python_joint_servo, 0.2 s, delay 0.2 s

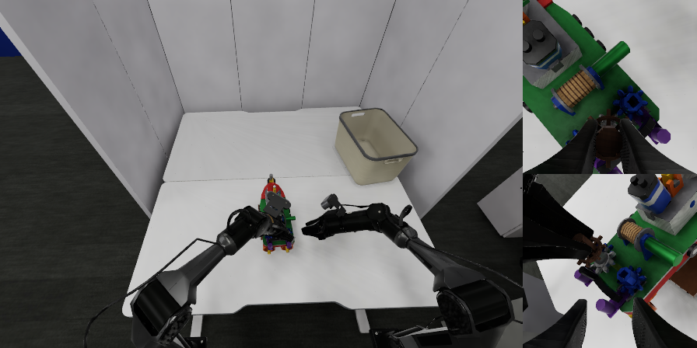R joints 11 91 -59 63 55 -60, 310 -75 228, 18 81 -56, 68 -51 -52, 35. L joints -41 96 -79 1 48 -4, 327 23 219, 38 -32 -87, -64 -77 0, 17. Camera -45 70 929, 65 0 -76, -3 -100 -3
right.servo_j([0.199, 1.582, -1.030, 1.093, 0.966, -1.041])
right.gripper.move(0.035)
left.servo_j([-0.714, 1.672, -1.382, 0.013, 0.833, -0.073])
left.gripper.move(0.017)

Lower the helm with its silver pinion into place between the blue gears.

left.servo_j([-0.716, 1.679, -1.384, 0.020, 0.813, -0.075])
left.gripper.move(0.000)
